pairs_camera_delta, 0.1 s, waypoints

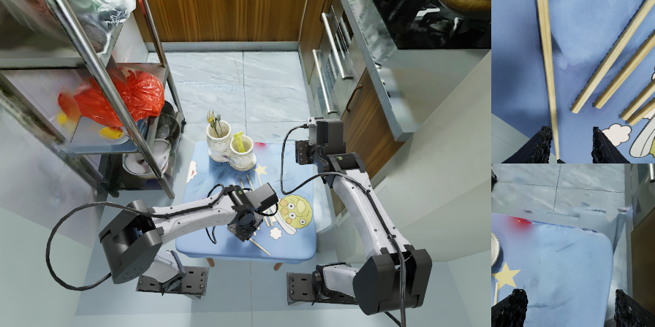R 194 -52 813, -7 -24 97, 99 -9 5, 59. L 13 208 822, 14 47 87, 64 -71 28, 30. Camera 869, 2 -52 -85

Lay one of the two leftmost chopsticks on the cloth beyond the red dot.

R: position x=+6 y=+3 z=-19 rotation rx=-1.8 ry=-1.2 rz=+0.6 grip=+1 | L: position x=-5 y=+8 z=+13 rotation rx=-1.4 ry=-2.0 rz=+0.0 grip=-1
